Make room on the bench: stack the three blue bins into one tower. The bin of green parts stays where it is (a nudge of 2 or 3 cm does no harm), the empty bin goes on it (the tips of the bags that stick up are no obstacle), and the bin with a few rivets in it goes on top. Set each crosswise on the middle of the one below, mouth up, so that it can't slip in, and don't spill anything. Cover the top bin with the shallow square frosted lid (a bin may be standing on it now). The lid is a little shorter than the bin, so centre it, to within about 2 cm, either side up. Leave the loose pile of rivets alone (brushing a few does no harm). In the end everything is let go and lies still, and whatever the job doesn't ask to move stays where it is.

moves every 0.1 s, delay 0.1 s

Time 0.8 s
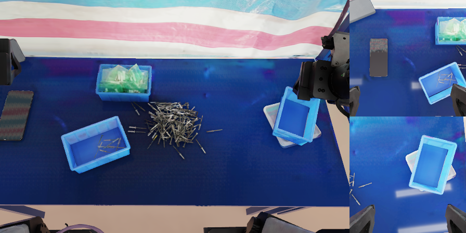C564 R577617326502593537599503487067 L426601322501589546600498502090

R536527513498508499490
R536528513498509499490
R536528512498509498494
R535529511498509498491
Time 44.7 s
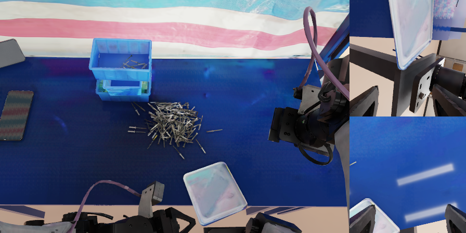C564 R571638310506597525597501475068 L515665265582555518553416514053

R508490510506492498500 L512487514504493494500
R508491510506493499500 L511488514504493494500
R508491510506494499500 L510490515504493495500
R508491510506494499500 L509491515504493495500
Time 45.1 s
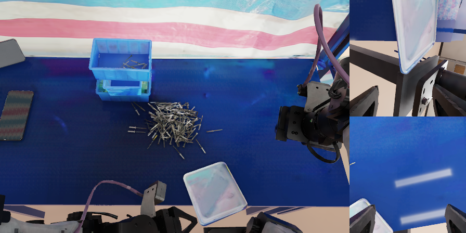C564 R573637311505596527598501481068 L516666265580556519554417515053

R506492510506495499500 L510488514504493494500
R504493508505497499500 L509485513504494494500
R502494507504498499500 L509483512504494493500
R501494507504498499500 L509483512504494493500
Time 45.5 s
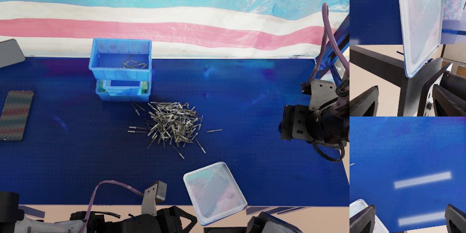C564 R575636312504596529599501484068 L517668266579558519556418516053

R501495506504499499500 L508484512504494493500
R501495506504499499500 L508484512504494493500
R501495505504499499500 L508484512504494493500
R501495506504499499500 L508484512504494493500
R501495505504499499500 L508484512504494493500
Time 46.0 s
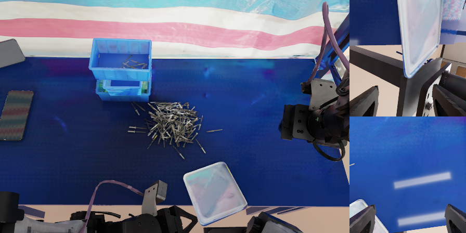C564 R575636312504596529599501484068 L517668266580557520555418516053

R501495505504499499500 L507486510503495494500
R501495505504499499500 L505490507502497496500
R501495505504499499500 L502494504501498498500
R501495505504499499500 L501496502
